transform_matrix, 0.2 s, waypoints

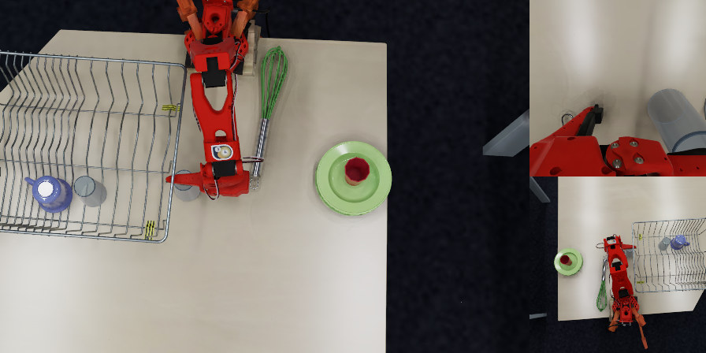R 227 38 22, 2 1 -100, 6 -100 -1, 101. Camera 468 140 1262, -22 -2 -98, -13 99 1
matrix: 0.998 0.058 0.019 0.227 0.057 -0.998 0.008 0.038 0.019 -0.007 -1.000 0.022; gripper: 0.101

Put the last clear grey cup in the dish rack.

matrix: 0.996 0.082 0.047 0.224 0.081 -0.997 0.016 0.046 0.048 -0.012 -0.999 0.030; gripper: 0.090
